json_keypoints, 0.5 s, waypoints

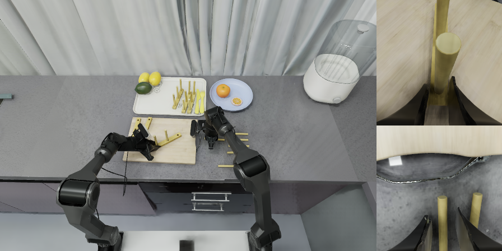R 413 -119 14, 12 -1 -99, 99 -9 12, 24. L 363 131 34, 35 -58 -73, -86 -51 0, 18. Camera -137 -38 942, 56 2 -83, 0 -100 -3
{"right": {"points": [398.5, -117.8, 133.0, 391.4, -117.1, 11.3, 434.6, -121.0, 16.6]}, "left": {"points": [320.4, 201.5, 121.8, 346.5, 121.8, 33.9, 378.8, 141.1, 34.1]}}

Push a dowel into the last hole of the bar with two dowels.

{"right": {"points": [395.7, -118.5, 142.4, 404.5, -117.3, 22.3, 424.1, -119.5, 25.4]}, "left": {"points": [320.4, 201.5, 121.8, 354.0, 126.3, 34.0, 371.2, 136.5, 34.1]}}
